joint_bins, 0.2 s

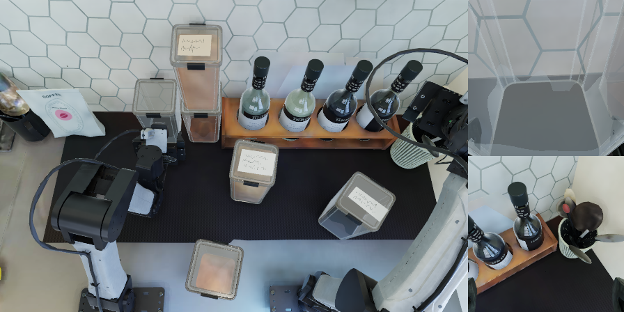R joints -30 84 120 -76 0 0, 297 -401 423, 66 -38 -64, -50 -87 0, 98. L joints -13 115 32 63 -10 -4, 443 160 49, 94 -3 -33, -3 -100 0, 91. Camera 5 -6 881, 41 -4 -91, -1 -100 4

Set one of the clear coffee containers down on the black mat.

128 128 128 128 128 128 255 128 134 127 134 128 128 179
